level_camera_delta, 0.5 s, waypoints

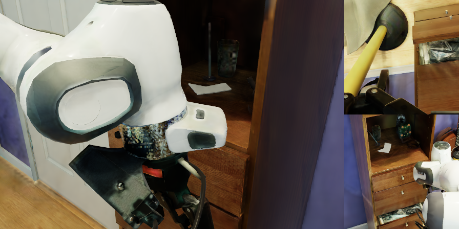R 6 393 383, 15 99 2, -62 8 78, 87. Camera 306, 0 45 90, 100 0 0

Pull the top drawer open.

R445488608518481491474
